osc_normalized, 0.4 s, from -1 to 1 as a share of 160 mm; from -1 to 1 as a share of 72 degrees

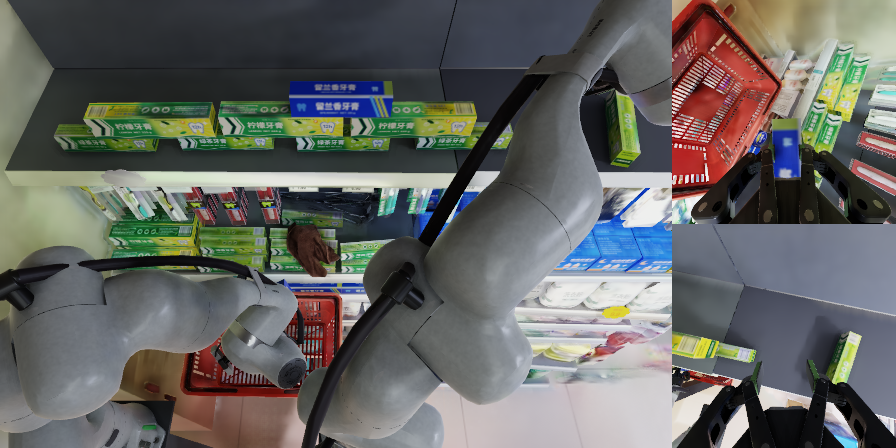R 503 -658 625, 55 12 -83, 25 -97 2, 70. L 291 34 48, 59 50 -64, 45 45 77, 35. Camera -105 -222 1175, 51 0 -86, 0 -100 0

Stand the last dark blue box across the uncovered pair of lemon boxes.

[-0.008, -0.620, -0.142, -0.012, -0.048, -0.244, -0.60, -0.046, -0.073, 0.636, -0.216, -0.106, 0.361, 0.99]
